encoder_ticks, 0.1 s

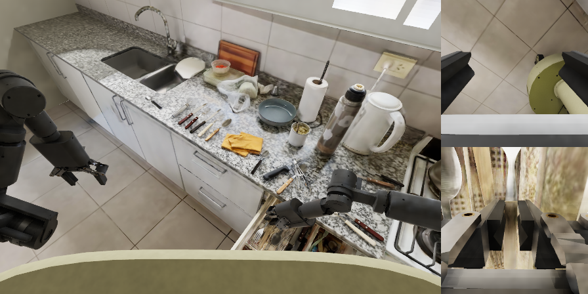R joints -42 60 6 -88 48 51 -78, 454 -192 -115, 26 31 -91, 57 72 40, 12. L joints -126 -80 112 -110 -34 138 -40, 466 411 124, -2 -1 -100, 2 -100 1, 78. Torso joints 155. Base. Camera 117 -1 688, 66 1 -75, 1 -100 0
1571,2732,2118,1050,2594,2626,1166,12,612,1142,3322,791,1663,3623,1591,78,155,0,0,2048

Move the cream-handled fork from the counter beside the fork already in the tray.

1568,2734,2118,1057,2594,2621,1161,24,612,1142,3322,791,1663,3623,1591,78,155,0,0,2048
